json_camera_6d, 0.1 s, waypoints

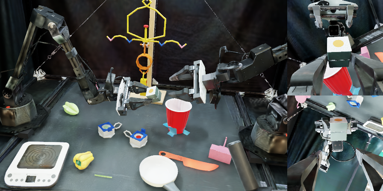R 94 -30 900, -87 20 46, -12 81 -58, 59. L 24 0 950, 96 -5 -28, -13 80 -59, 36. Camera 618, 4 -88 -47
{"right": {"position": [0.094, -0.030, 0.900], "rotation": [0.486, 0.557, 0.673, -0.123, 0.807, -0.578], "gripper": 0.059}, "left": {"position": [0.024, 0.000, 0.950], "rotation": [-0.257, -0.600, -0.758, -0.131, 0.799, -0.587], "gripper": 0.036}}

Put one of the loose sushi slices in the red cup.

{"right": {"position": [0.093, -0.030, 0.901], "rotation": [0.486, 0.556, 0.675, -0.126, 0.808, -0.575], "gripper": 0.059}, "left": {"position": [0.024, -0.004, 0.951], "rotation": [-0.258, -0.602, -0.756, -0.124, 0.796, -0.592], "gripper": 0.000}}
